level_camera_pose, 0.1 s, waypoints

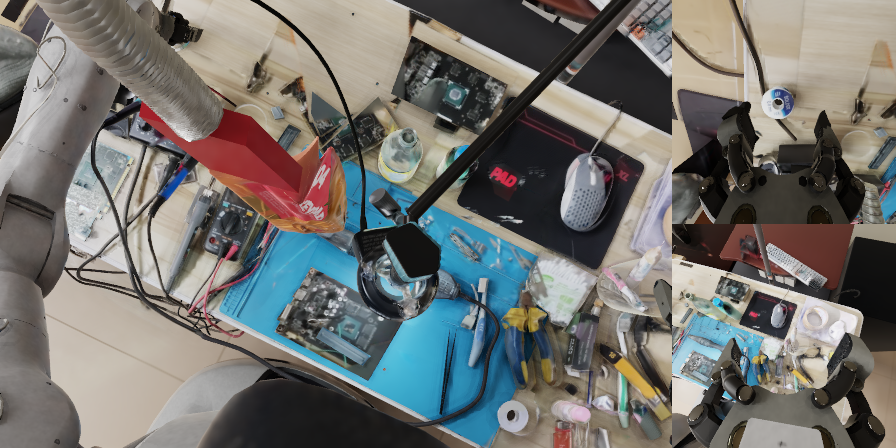R 430 824 60, 11 58 81, 99 1 -14, 121. L -261 1080 496, 11 92 39, 94 3 -35, 81. Camera 1153, 0 99 16, 100 0 0
R607706265511558581599501486121 L435770374511592539594503465081

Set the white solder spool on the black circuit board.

L432772377512592537594501467085
